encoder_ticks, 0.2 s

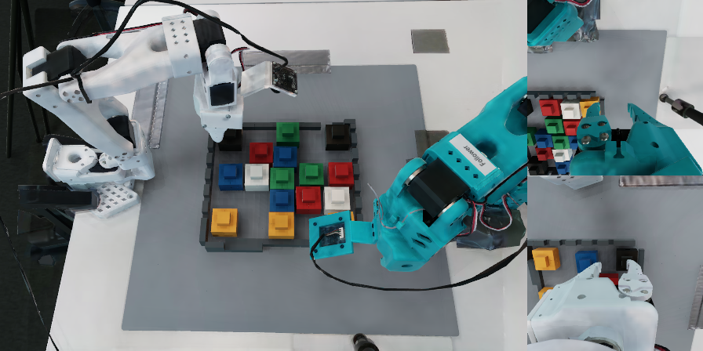R joints -16 -18 21 92 76, -55 -92 72, 4 -8 -100, -100 -5 -3, 27. L joints -33 -23 21 89 -125, 94 109 80, 1 -1 -100, 100 6 1, 34. Camera 247 4 547, -44 -6 -90, -8 100 -3
1865,1842,2291,3097,2914,27,1668,1790,2285,3066,629,34

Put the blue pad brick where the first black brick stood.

1723,1807,2301,3094,2783,32,1668,1790,2285,3066,629,34
